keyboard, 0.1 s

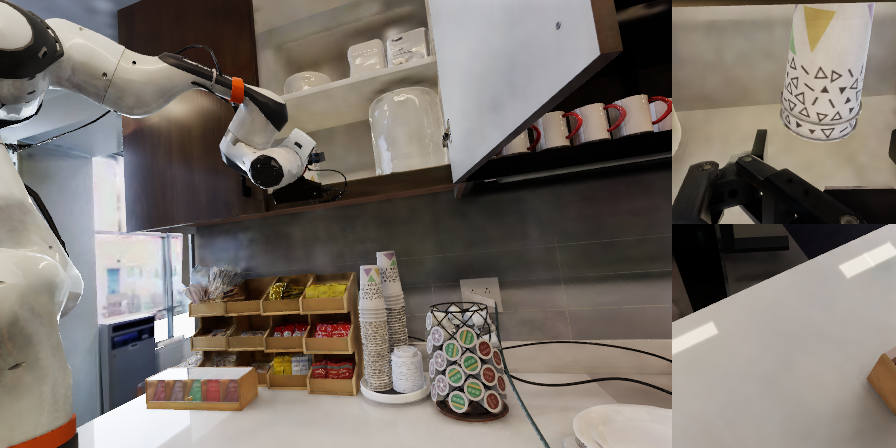R -70 -298 978, 17 -33 93, -98 0 18, 87. Camera 449, 1 -9 100, 100 10 0

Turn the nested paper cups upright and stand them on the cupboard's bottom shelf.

> a1 r1 s5
